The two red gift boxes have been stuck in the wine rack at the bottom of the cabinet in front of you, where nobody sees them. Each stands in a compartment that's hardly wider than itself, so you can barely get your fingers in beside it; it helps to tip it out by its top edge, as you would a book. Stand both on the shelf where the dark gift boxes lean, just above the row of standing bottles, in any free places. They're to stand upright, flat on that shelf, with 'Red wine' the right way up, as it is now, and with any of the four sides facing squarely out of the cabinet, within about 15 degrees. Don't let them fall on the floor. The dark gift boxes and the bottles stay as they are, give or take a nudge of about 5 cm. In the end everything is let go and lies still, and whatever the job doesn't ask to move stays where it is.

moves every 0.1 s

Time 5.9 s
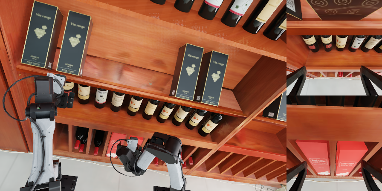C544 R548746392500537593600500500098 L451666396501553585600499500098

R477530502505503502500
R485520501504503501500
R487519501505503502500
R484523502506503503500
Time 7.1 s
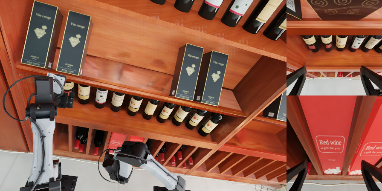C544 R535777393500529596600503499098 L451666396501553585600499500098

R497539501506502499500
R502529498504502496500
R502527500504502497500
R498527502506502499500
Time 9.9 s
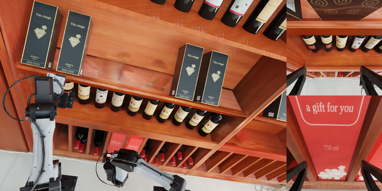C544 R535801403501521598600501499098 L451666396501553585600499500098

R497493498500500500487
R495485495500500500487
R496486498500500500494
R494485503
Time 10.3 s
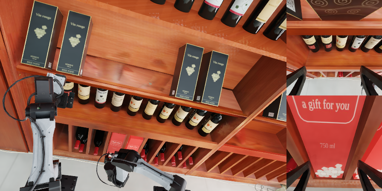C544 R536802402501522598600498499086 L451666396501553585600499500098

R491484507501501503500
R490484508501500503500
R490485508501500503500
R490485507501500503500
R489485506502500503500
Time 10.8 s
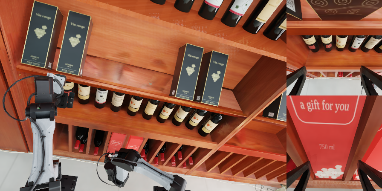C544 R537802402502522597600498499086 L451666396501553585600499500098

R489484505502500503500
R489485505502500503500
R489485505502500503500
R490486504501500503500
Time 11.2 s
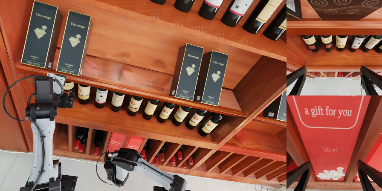C544 R535800403501521598600500499086 L451666396501553585600499500098

R493490503
R497496501
R502502498
R504504498
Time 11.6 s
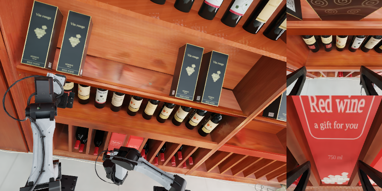C544 R533797404501520598600502499086 L451666396501553585600499500098

R503504498
R503503498
R502502498
R502502499
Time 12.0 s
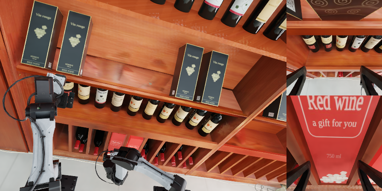C544 R534797404501521598600501499086 L451666396501553585600499500098

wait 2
R501501503
R501501506
R501501506
R500501505
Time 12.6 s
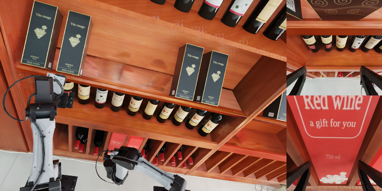C544 R534798405501521598600501499086 L451667396501553585600499500098

R499500503
R499500503
R499500503501500500506
R499500503501500500506
R499500502
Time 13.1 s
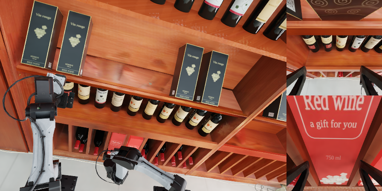C544 R534797405501521598600502499091 L451667396501553585600499500098

hold
R501502500
R501502500
R502503503
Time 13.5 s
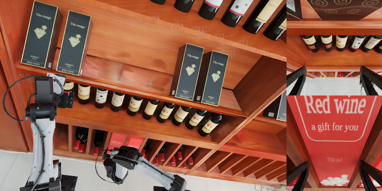C544 R533797406501521598600502499091 L451667396501553585600499500098

R502503506
R501503506
R501503506
R501503509
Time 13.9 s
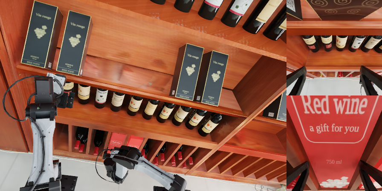C544 R534797407501520598600501498091 L451667396501553585600499500098

R501503511
R501502511
R501502510
R501502510
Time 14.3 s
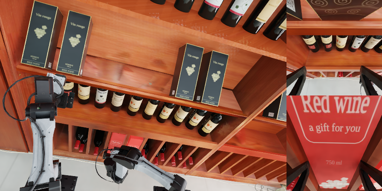C544 R534797407502520598600501498090 L451667396501553585600499500098

R501501510
R501501510
R501501509
R501501509
R501501510
R501501510
R501501509499500500495
R501501509499500500495
R500502507
R501501502
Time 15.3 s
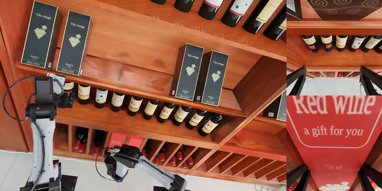C544 R534797410501520598600501499085 L451667396501553585600499500098

hold
hold
R501501501500500500460
R501501501500500500460
R501501498500500500460
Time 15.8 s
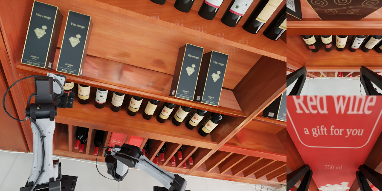C544 R534797411501521598600501499078 L451667396501553585600499500098

R500501495500500500460
R500501495500500500460
R500500500
R500500500
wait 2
R500496496
R500492493
R500491492
R500489492
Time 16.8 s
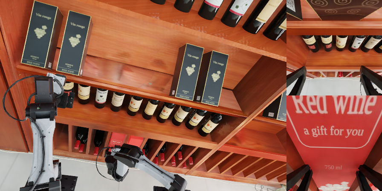C544 R534797410500521598600501499078 L451667396501553585600499500098

R500489480
R500489468
R499489458
R497488454502502502490
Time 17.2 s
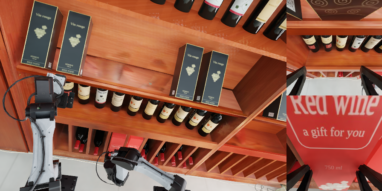C544 R535797400500522597600499500078 L451667396501553585600499500098

R498488454502502503490
R498488469502503504490
R497484470503503505490
R499481466503504505490
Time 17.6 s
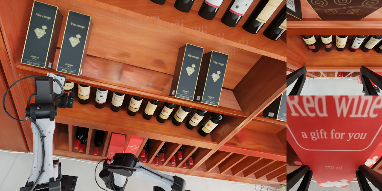C544 R534798389500524597600496501078 L451667396501553585600499500098

R497478458503503506490
R498478470505504508490
R498454485507505512490
R497431493507506512490
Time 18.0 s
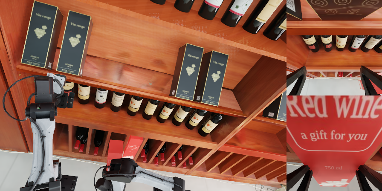C544 R536795378500527596600492503078 L451667396501553585600499500098

R495412498507506510490
R492407500508505512490
R496409500507504510490
R503414499507503506490
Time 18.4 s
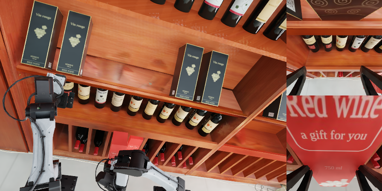C544 R535770378501526597600497500078 L451667396501553585600499500098

R506416498506503505490
R507416499506503504490
R508415499506503505490
R508415499506503506490
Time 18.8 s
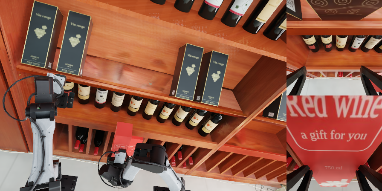C544 R536747378501526596600496500078 L451667396501553585600499500098

R510417500506503506490
R510418500506503506490
R512419500506503505490
R513419501506503504490
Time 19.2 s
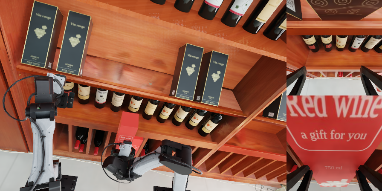C544 R539724377501526597600497500078 L451667396501553585600499500098

R512418502506502505490
R508416503506502505490
R506413504506503506490
R507413506506503506490
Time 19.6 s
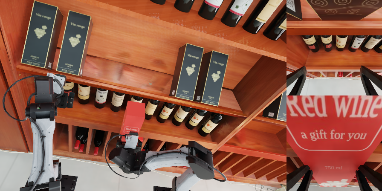C544 R541702377500525597600496501078 L451667396501553585600499500098

R509413507506503507490
R511413507505503506490
R511414507505503505490
R511414507504502506490
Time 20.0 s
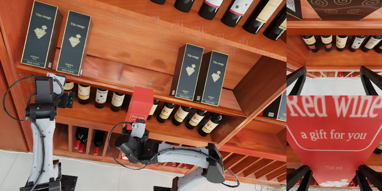C544 R543678379501524597600497500078 L451667396501553585600499500098

R512415507504502506490
R514415506504502505490
R515415506504502505490
R516416506504502505490
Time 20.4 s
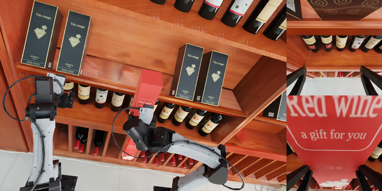C544 R546654381501524597600498500078 L451667396501553585600499500098

R516417507504502505490
R515421507504502504490
R513426507503501502490
R513428507
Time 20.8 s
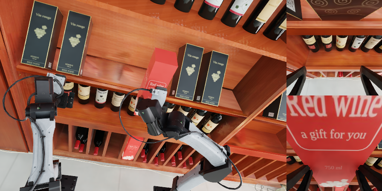C544 R549629383500523597600500500078 L451667396501553585600499500098

R512438506
R511448504502501502490
R508469502
R505483501502502502490
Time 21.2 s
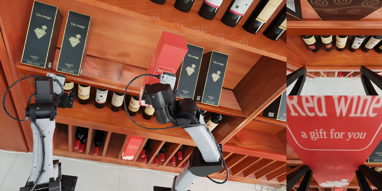C544 R551616385500523597600500500078 L451667396501553585600499500098

R505491500502502502490
R506492500502502502490
R507491500503502503490
R508491500503502503490
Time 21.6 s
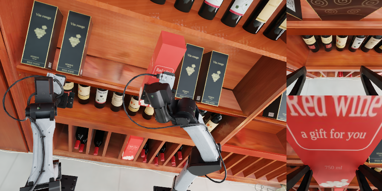C544 R550615385500522597600500500078 L451667396501553585600499500098

R508492500502502502490
R509494499
R509494499
R507494499
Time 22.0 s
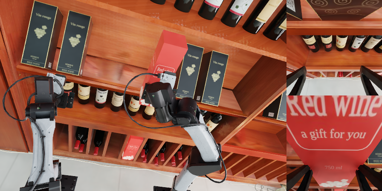C544 R551615385501522598600500499078 L451667396501553585600499500098

R505495499
R504496499
R503498500
R501499500
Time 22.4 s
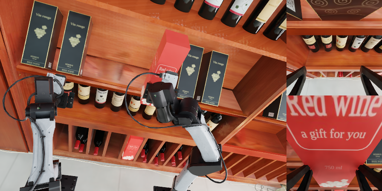C544 R552614385501521598600501498078 L451667396501553585600499500098

hold
R498501500
R498502500
R498502500
R498502500
R498502500
R498502500
R498502500
R498501500
R498502500
R498501500
R498501513 L511509499
R498501525 L522518498501500500500
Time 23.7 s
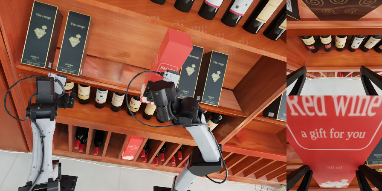C544 R552612387502519598600505496078 L454668397503553585600499497098

R499505535499499497490 L528529498
R499506536498496494490 L526529495501495499500
R498506536497495493490 L523530496501493499500
R497505523497494494490 L510523497500491499500
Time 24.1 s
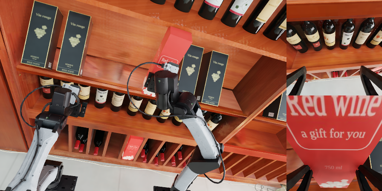C544 R555612399506519598600505493078 L467677395508552585600499491098

R493505525497494495490 L509523498500490500500
R488506531497493496490 L514523498502491500500
R488506540498494497490 L521529497501492500500
R488504530498494497490 L509522498501491500500
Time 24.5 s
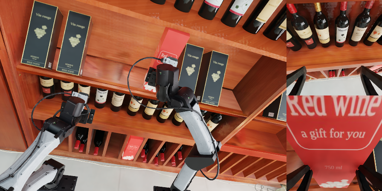C544 R555613408506520598600503493078 L476683394508551585600500490098

R488503527498493498490 L508520499502490500500
R490499529499494499490 L513523499503491500500
R493500536499495500490 L521528497502493500500
R491502527499494499490 L510522498501492500500
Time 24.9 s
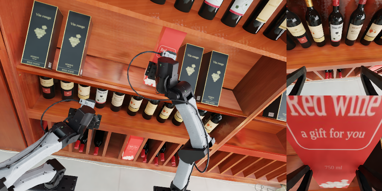C544 R555613418506520598600503493078 L484689393508548587600500491098

R490509520498494498490 L509523499502491500500
R489509515497493499490 L514525500503492500500
R492511517497495500490 L521531498502493500500
R491511515497495499490 L511525499501493501500
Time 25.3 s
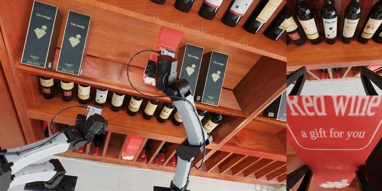C544 R555616424505522597600502494078 L493697393507547588600500492098

R490512512497495500490 L509524499502492500500
R491511510497495500490 L513524499504493500500
R493513511497496500490 L519531497503494501500
R492513510497496500490 L509526497502494502500
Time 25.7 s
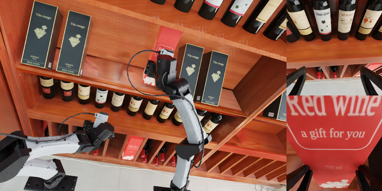C544 R555618427504524597600502495078 L502707392505547588600501493098

R491516509497496499490 L509524498503494501500
R491515507498496500490 L513525499504494499500
R493515505497496500490 L518534498503495501500
R498506500499496501490 L508527497502495502500
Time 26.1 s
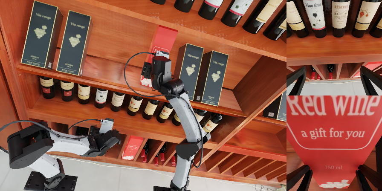C544 R553623430504526597600500495078 L510716392505545589600500494098

R499502497500496501490 L507526497503495502500
R499504497499497501490 L511527499504496500500
R499506498499497501490 L515535498503496502500
R498506498499497500490 L506528497502496503500
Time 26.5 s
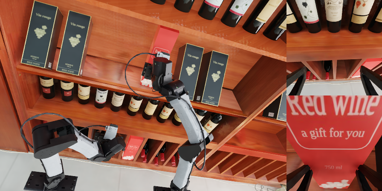C544 R553623429504524597600502496078 L516726391504543590600501495098

R498506499498497500490 L507525498503496502500
R497506499498497499490 L512524500505496499500
R497505499498497499490 L516533499504496501500
R497505499498497499490 L511522500504496501500
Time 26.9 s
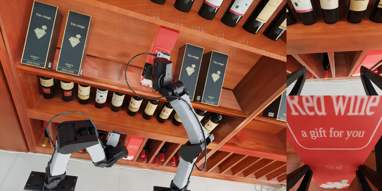C544 R553623429504524597600502496078 L520737390503543590600504495098

R497506500498497499521 L514518502505496498500
R497505500498497499521 L517520503506496497500
R497505500498497499517 L520529502505497499500
R498503500 L512521501504497500500
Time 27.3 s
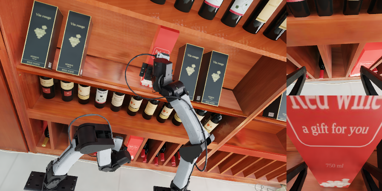C544 R553625429502526597600502498097 L526746390503540592600503496098

L513520502505497499500
R500499498 L516523502506497498500
R501498497 L519532501506497499500
R501498497 L510523500504497500500
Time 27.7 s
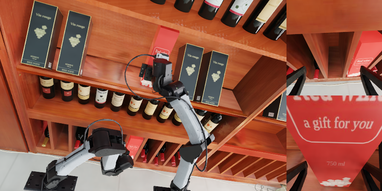C544 R553625429501526596600501498097 L532756390503538593600502496098

R501498489 L511522501505497500500
R500498482 L516523502506497498500
R500496477 L519532501505497500500
R499494480 L511524500504497501500
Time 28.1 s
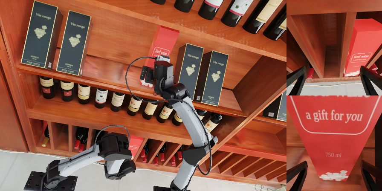C544 R553625425500527596600500500097 L538766391503535594600502496098

R499495475 L512522501505497499500
R500499469501503501500 L515525501506497499500
R499499462501503501500 L518533501505497500500
R501496471502503502500 L511524500504497501500
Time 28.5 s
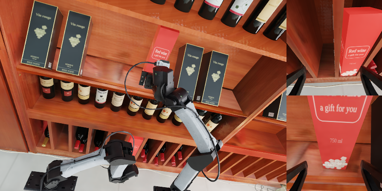C544 R552625415499527596600499502097 L544775391503532595600502496098

R507496472502504503500 L512522500505497500500
R510500469500504502500 L515525501506497500500
R510501463500504502500 L519533500506498500500
R507497473501504503500 L510524499504498501500
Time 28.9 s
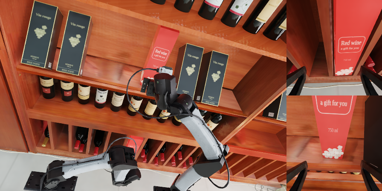C544 R555626404499529596600499502097 L551785391504530595600500496098

R516498480501505503500 L511523500505498502500
R524503483499505502500 L516524501505497502500
R530506480497503502500 L519532501505498503500
R522501485499503503500 L510524499504498503500
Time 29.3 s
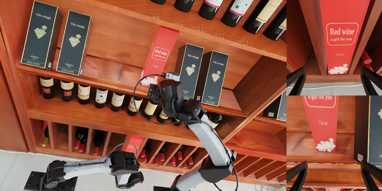C544 R563627398501532595600499500097 L558794392504527596600499497098

R524502489499502504500 L506521503504498503500
R528508493496501502500 L506519508504498503500
R532512494494501501500 L507521510504498503500
R531509494495500502500 L501515509503498504500
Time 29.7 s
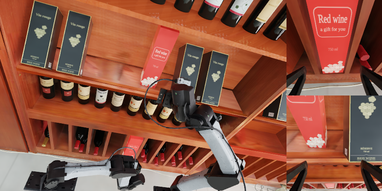C544 R574628394502535594600501497097 L563800393505525597600498496098

R526508494495499501500 L496509510503497504500
R520509495495499500500 L494503511502497503500
R514509497496498499500 L494502511502497503500
R509508499496498499500 L493503508502497503500
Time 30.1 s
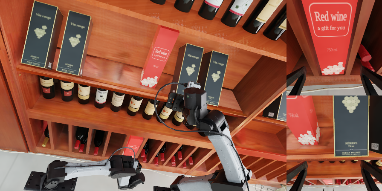C544 R583629392502538592600503497097 L564801395504524597600500496098

R507507500497498499500 L494503507502498502500
R505506501497498499500 L493504507501498502500
R504506501497499498500 L492505507501498503500
R504505501498499498500 L492505507501498503500
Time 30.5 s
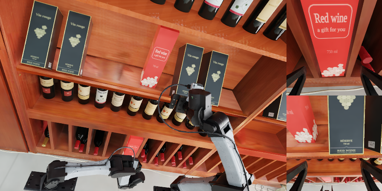C544 R586630391501540592600503497097 L564800396504523597600500496098

R504505501 L493505507
R505504501498499499500 L494505507
R504503501 L494505506
R501503502 L495505505
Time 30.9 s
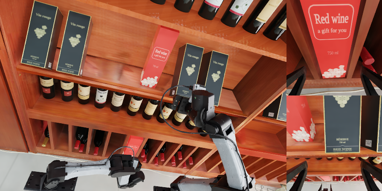C544 R589631390501541591600503497097 L563800397503523597600501497098

R498503502 L495505504
R497503503 L495505503
R498503504 L495505503
R498503504 L495504503
